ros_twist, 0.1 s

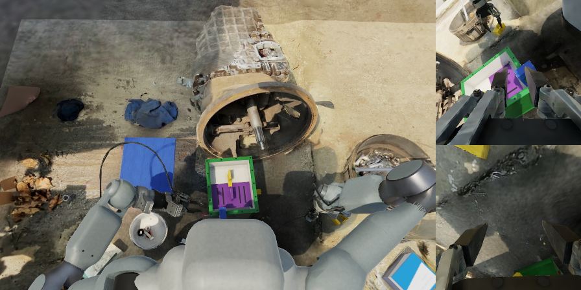R 308 -349 136, 7 7 -99, -91 42 -4, 72. L 269 97 329, -2 -85 -53, -85 30 -44, 23. Camera 7 17 1583, 38 1 -93, 2 -100 -1

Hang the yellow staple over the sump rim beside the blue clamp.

right_twist: {linear: {x: 0.020, y: -0.050, z: 0.021}, angular: {x: -0.03, y: 0.01, z: -0.08}}
right_gripper: {position: 0.073}
left_twist: {linear: {x: 0.017, y: -0.027, z: 0.048}, angular: {x: 0.06, y: -0.12, z: -0.13}}
left_gripper: {position: 0.024}
